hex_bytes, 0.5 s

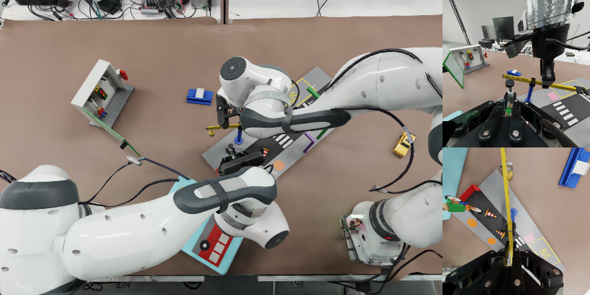R 112 873 408, 26 97 2, -8 0 100, 9. L 26 839 288, -31 49 82, 94 0 35, 11. Camera 1045, -1 94 34, 100 1 0

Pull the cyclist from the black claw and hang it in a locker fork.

800800800800800800FF18B75BF8F58878057B6FFF
